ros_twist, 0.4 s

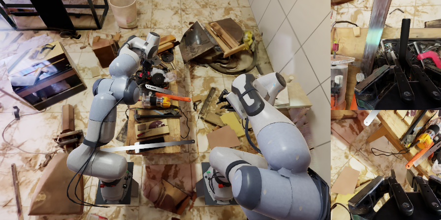R 339 -295 251, 17 44 -88, 65 62 44, 30. L 682 180 66, -23 30 -92, 97 12 -21, 16. Camera -164 11 1118, 48 0 -88, 0 -100 0

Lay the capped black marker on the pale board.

right_twist: {linear: {x: 0.000, y: 0.000, z: 0.000}, angular: {x: 0.00, y: 0.00, z: 0.00}}
right_gripper: {position: 0.030}
left_twist: {linear: {x: -0.096, y: 0.033, z: 0.090}, angular: {x: -0.26, y: -0.22, z: 0.08}}
left_gripper: {position: 0.000}
